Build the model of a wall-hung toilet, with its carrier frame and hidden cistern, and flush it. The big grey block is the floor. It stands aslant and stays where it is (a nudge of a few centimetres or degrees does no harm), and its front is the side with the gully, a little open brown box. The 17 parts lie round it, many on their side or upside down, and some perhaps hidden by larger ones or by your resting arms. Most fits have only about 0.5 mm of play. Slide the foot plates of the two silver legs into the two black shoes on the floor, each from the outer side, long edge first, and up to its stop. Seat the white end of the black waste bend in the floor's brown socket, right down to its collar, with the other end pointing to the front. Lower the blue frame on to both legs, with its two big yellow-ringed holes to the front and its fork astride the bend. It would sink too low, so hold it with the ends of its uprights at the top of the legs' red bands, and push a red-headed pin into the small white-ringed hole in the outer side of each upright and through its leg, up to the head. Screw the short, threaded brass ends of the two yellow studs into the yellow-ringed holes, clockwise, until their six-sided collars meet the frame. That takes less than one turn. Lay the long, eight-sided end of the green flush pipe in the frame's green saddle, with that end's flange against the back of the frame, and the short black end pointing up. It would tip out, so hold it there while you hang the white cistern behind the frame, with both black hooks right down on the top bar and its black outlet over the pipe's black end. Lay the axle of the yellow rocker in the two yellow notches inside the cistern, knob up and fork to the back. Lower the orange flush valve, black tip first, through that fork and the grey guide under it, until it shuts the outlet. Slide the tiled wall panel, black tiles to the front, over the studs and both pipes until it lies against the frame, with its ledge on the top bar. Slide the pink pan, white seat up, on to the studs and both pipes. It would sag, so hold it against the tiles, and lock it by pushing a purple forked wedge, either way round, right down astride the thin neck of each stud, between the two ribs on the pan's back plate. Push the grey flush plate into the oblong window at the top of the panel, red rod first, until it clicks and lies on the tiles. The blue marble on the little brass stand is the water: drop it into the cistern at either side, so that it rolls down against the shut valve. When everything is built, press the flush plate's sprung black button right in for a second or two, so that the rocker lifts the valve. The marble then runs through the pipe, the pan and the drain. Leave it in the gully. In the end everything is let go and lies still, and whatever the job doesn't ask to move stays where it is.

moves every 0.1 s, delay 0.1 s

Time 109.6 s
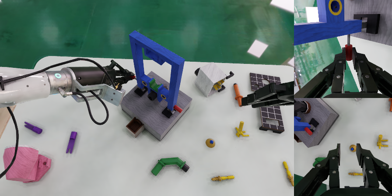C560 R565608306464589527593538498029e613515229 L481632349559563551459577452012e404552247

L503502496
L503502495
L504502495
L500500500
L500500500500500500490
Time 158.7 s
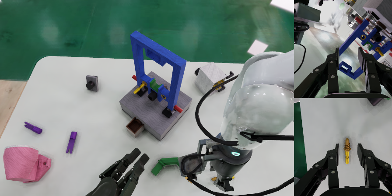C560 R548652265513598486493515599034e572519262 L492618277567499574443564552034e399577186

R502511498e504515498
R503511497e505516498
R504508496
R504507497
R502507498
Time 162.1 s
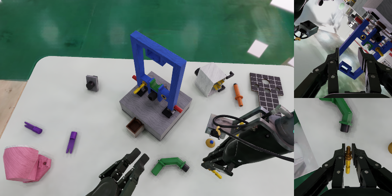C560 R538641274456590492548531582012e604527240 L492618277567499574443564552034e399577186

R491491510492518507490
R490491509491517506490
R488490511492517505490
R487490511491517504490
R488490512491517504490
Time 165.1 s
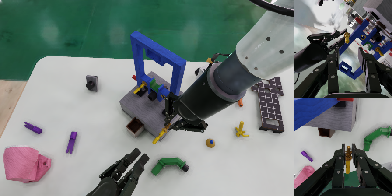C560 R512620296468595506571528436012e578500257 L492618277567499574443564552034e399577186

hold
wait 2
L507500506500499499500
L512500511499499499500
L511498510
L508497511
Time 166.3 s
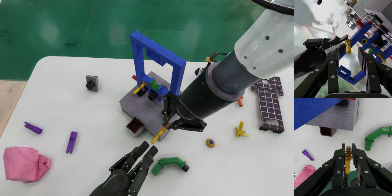C560 R511619296468595507572528436012e578499257 L498619282566500575444566550034e402580188

L505498508
L505497508
L504497506
L502497504500500500466
L501498502500500500466
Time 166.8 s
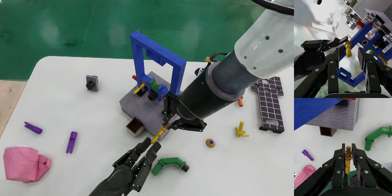C560 R511619296468595507572528436012e578499257 L500619285566500575444566550029e403581189

L499499502501499500477
L500498502501500500492
L501498501501500500492
L501498501501500500492
hold
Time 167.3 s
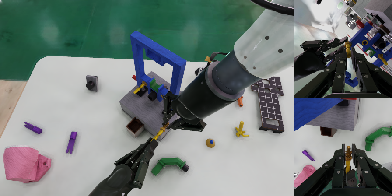C560 R511619296468595507572529436012e578499257 L500619285566500575444566550009e404581189

hold
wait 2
R500500500500501500524
R500500500500501500524
R500500500500500500519
R500500501500500500505 L499502500
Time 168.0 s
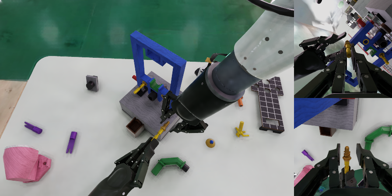C560 R511619295468595507571528436032e578499257 L500618285566499575444565551009e404581189

L499502500
hold
hold
R503488499
R507477499
R510468501
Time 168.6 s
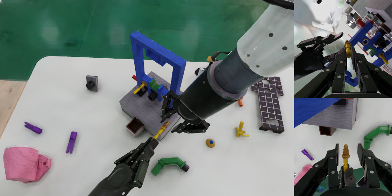C560 R512617295469595506571528436034e578498257 L500618285566499575444565551009e404581189

R512466500
R523477504505496500500e517482484
R533488508508491500500e526490482
R532494508507493500500
R531497509507493500500 L499500503497500497492
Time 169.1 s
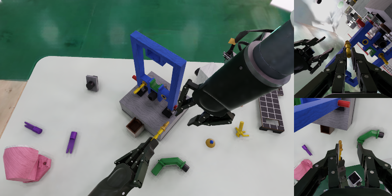C560 R522606296468594510577532444034e586491250 L500618285566499575444565551009e404581190

R534500508508490500500 L497501506495500495492
R534501509507492500500 L496501508496500495492
R535502507507492500500 L495502510494500494492
R537502507508490500500 L494501513492500491492
R536503507507492500500 L494500513493500491492
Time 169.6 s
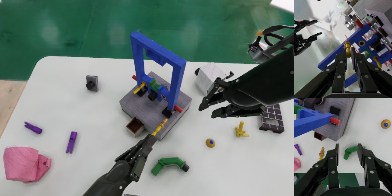C560 R538606300466593517586538465034e598495242 L499619288566499575451576544009e403581192

R536503507507493499500 L493500514493500492492
R536502507508491499500 L494500514492500491492
R535502507508492499500 L493501514493500492492
R536503507508493499500 L493501513493500491492
R534503506508492498500 L493500513493500491492
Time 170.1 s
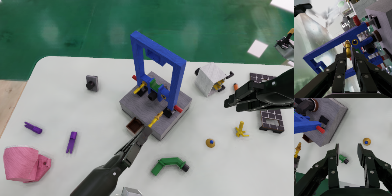C560 R554607304464590524591539487034e608501233 L496620295567499575466588532009e403580198

R532503505506494498500 L495500512494500493492
R522502503504496499500 L497499509496500495492
R510501501 L496501511494500493492
R502501499 L495502514492500491492
L496500514494500493492
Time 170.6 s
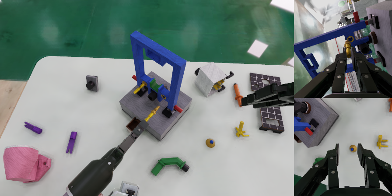C560 R565608306464589528593538498034e613505228 L494621300567499574479596520009e403580202

L501499511498500497492
L504501508
L505501507499500499492
L505501506
L505501507499499499492
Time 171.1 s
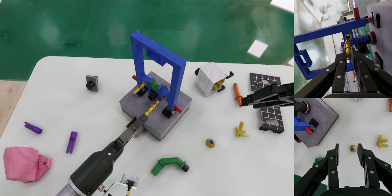C560 R565608306464589528593538498034e613505228 L494621304567499574483597516009e404580206

L505502507
L503501505e505501509
L501500503e502500508
L500498502
L499498502
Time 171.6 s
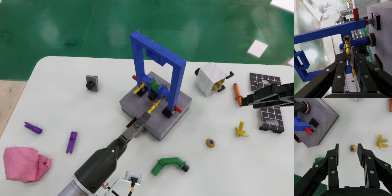C560 R565608306464589528592538498034e613505228 L496622306566499575484598515009e406580208

hold
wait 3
L502501502
L503501503499501500492
L505501504
L506499504
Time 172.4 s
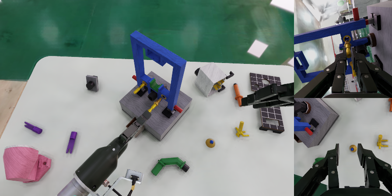C560 R565608306464589528592538498034e613505228 L496622307567500575484598515009e406580209

L506500504
L507499504
L506499505e501498507
L505499505e501498507
L503497504
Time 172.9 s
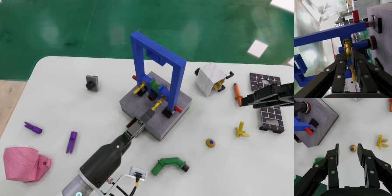C560 R565608306464589528592538498034e613505228 L499623309567500574484598514009e407580211

L501498502
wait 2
L501500500
L501501499
L501502500
hold
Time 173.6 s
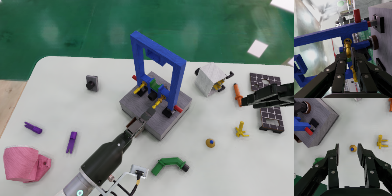C560 R565608306464589528592538498034e613505228 L499622310567500574484598514009e408580212

L502500500
L502499500
L502500501
L502500501499500501492e498497505
L502500501e498497505
hold
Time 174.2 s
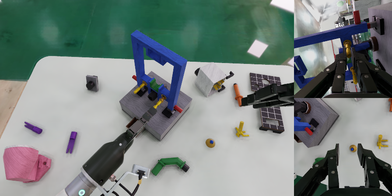C560 R565608306464589528592538498034e613505228 L500623310567501574484598514009e408580213

L499501502
L500501502
L500501502
L500500500
hold
L499500500
hold
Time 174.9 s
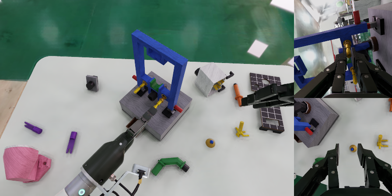C560 R565608306464589528592538498034e613505228 L501622310567501574483598514010e407580214

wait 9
L499500499
L498500497
L499500497
L499501498
L500500499
hold
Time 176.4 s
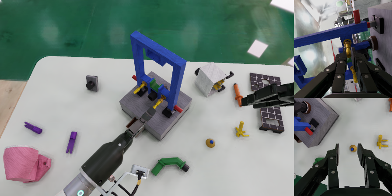C560 R565608306464589528592538498034e613505228 L500622310567501575483598514010e407580213

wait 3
L499501500
L499501501
L500500501
L502499501
L502499502
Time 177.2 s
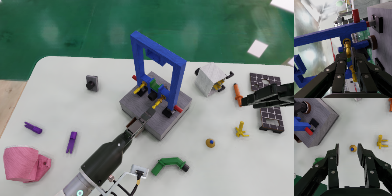C560 R565608306464589528592538498034e613505228 L499623310567501575483598513010e407580213

L503499502
L503499501
L503500501
L503500502
L502500502
L502500502
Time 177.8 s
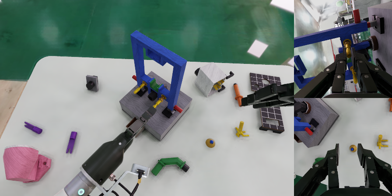C560 R565608306464589528592538498034e613505228 L500622310567501575483598514010e407580214

L502500502
L502500502
L502500502
L502500502
L502500501
L502500501
L502500502
L502500502
L502500502
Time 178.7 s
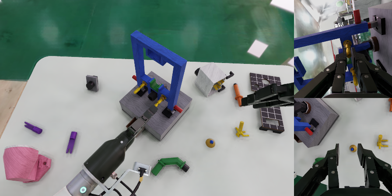C560 R565608306464589528592538498034e613505228 L501622311567501574483598514010e408580214

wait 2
L501500501
L502500502
L502500502
L500500500
hold
L500500499
L499500499
hold
L499500499516500518492
L499500499532501536492
L500500499536501541492
L501499499536501541492
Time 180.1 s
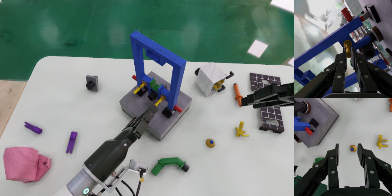C560 R565608306464589528592538498034e613505228 L501622312567502574452577541009e408581213

L501499499536501540492
L501499498537501540492
L502499498537501541492
L502498498536501540492
L502498498536502540492
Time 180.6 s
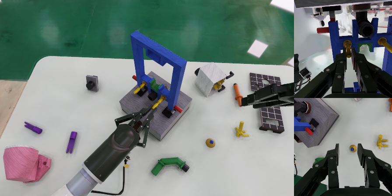C560 R565608306464589528592538498034e613505228 L501622312566502575426484566010e409582210

L500500500500500500491
L500500500500500500492
L501499500510501511492
L500500499504500505492
hold
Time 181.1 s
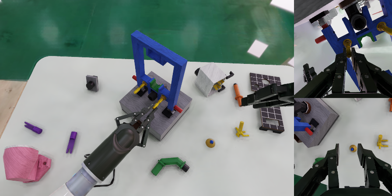C560 R565608306464589528592538498034e613505228 L502622312567502575434455560009e409582209

hold
hold
hold
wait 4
L500500500516501518492
L500500500532501536492
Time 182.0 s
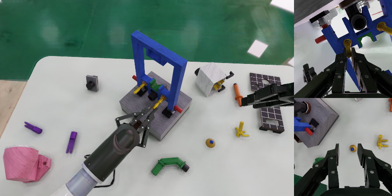C560 R565608306464589528592538498034e613505228 L502622311566502575437448558009e409582208

L500500500500500500492
L500500500500500500492
L500499501510500511492
L500499500504500505492
hold
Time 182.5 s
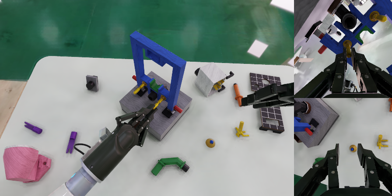C560 R565608306464589528592538498034e613505228 L502622312566502575451426546009e409583207

hold
hold
hold
L500500500516501518492
L500500500532501536492
L500500500500500500492
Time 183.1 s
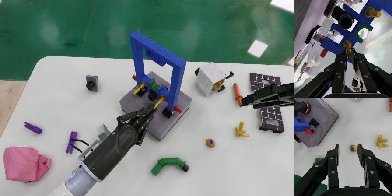C560 R565608306464589528592538498034e613505228 L502622312566503575467411532009e409583207

L500500500500500500492
L500499502510500511492
L500500501504500505492
hold
hold
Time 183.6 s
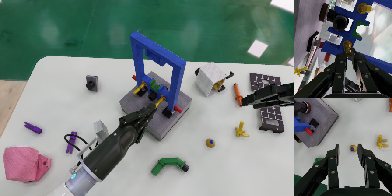C560 R565608306464589528592538498034e613505228 L502622312566503575474407526009e410583206

hold
hold
L500500501516501518492
L500500501532501536492
L500500500536501541492
L501501499535501541492
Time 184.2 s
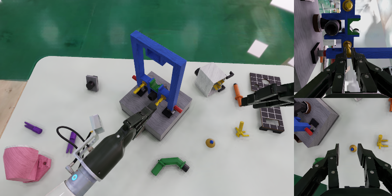C560 R565608306464589528592538498034e613505228 L502622312566502575509401495009e410584205

L501502499525501529492
L501502500515500517492
L500502500523500527492
L500502500533501538492
L500503499529501534492
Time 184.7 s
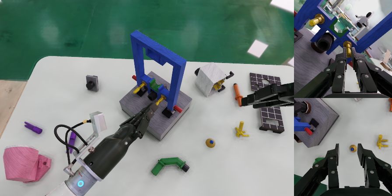C560 R565608306464589528592538498034e613505228 L502622313566502575558436450009e412585201

L500503499524500528492
L499503499522500526492
L500500500500500500492
L500500500500500500492
L500500500506500507492
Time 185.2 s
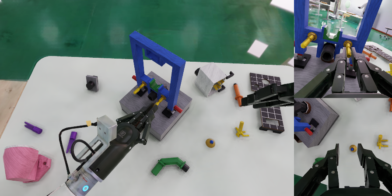C560 R565608306464589528592538498034e613505228 L502623312566501575573476436010e415587198

L500500500503500503492
hold
hold
hold
hold
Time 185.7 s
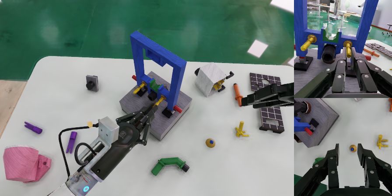C560 R565608306464589528592538498034e613505228 L502623312566501575574482435009e415587198

R496504497501495499511 L500500500500500500527
R491508495501491498511 L500500500500500500527
R485514491502486498508 L500500501500500500521
R482517489503482497500 L499501501500500500506
R481520487503481497500 L493501492
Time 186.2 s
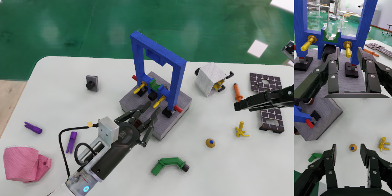C560 R561611304462589525593535514045e612506229 L502623312566501575574482435034e414587197

R480519488504481497500 L487499484
R480519487504481498500 L481502478
R481519487504481498500 L478503477
R481519487504482498500 L486503486486500486500
R480519487504481498500 L494503495474499472500
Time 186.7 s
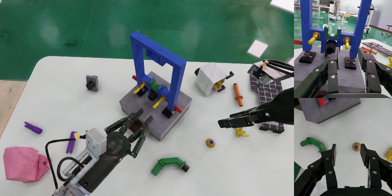C560 R551620298459589519583529547045e611511233 L495622305566501575573476436034e410585192

R480519488504481499500 L499501500471499468500
R480519487504481499500 L499499501472499468500
R481519487504482499500 L498498502472499468500
R480519487504481499500 L498500502471499467500
R480519487504481500500 L498500502472499467500
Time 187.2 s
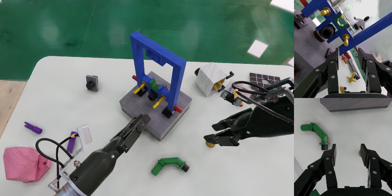C560 R541629292456589511562522575045e608517236 L495622303566502575539413468034e406582194

R480520487505482500500 L499499502472499468500
R480520487505482500500 L496498498486502485512
R479519486505481500500 L492497494500504503512
R479519488505481501500 L487497489506507511508
R480519487505481501500e491522507 L485497485508509513500
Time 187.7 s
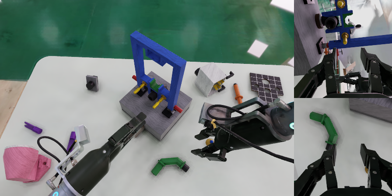C560 R531638286453588504533513594045e605524240 L494621301569503572512401493045e402579198

R480519486504482501500 L483497485509509514500
R481521483504481501500 L483496485509509514500
R480520485505482502500 L484496484510510513500
R479519486506482502500 L483496484510510513500
R488513491503490501500 L484496485510510513500
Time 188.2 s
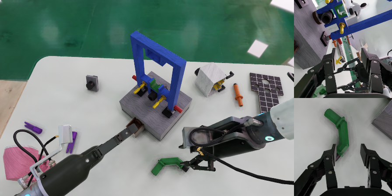C560 R522647280450587497499503600045e600533243 L486619293579509561531408474046e391569201

R495505497 L483496484510511512500
L483496485511511512500
L483495486512511511500
L484495485511511510500
L484495485511511510500
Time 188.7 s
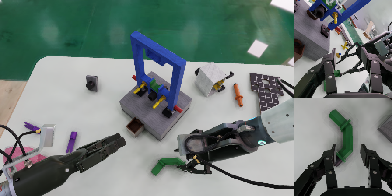C560 R520649279450587496494501600045e599535244 L479617285587515547540422451046e384561205

L484494485512511510500
L484495485512511509500
L486495486511511508500
L488496489509510506500
L490496492508507505500
